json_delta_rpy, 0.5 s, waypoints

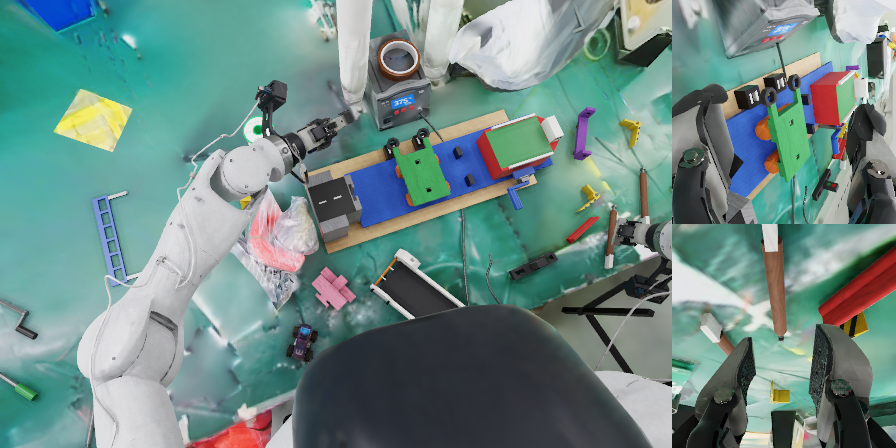R 230 -616 74, 21 -10 -97, 48 88 2, 36. L 575 -73 184, 41 -79 -45, -14 -55 83, 70. Camera 193 25 1044, 21 -5 -98, -25 -97 0

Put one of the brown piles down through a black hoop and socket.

{"right": {"position": {"x": 8.7, "y": -11.4, "z": -57.6}, "rotation": {"roll": -1.4, "pitch": 1.0, "yaw": 1.0}, "grip": 0.29}, "left": {"position": {"x": -0.1, "y": -0.1, "z": -0.1}}}
